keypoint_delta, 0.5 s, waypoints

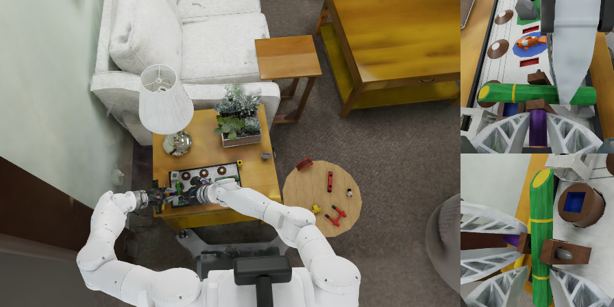R -234 1369 373, -74 66 10, 65 68 32, 24. L -272 1361 395, 62 71 34, 15 32 -94, 13. Camera 1433, -1 92 40, 100 1 0

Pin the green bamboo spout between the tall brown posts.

R516486498504504503499498500 L499496498502506487497496515
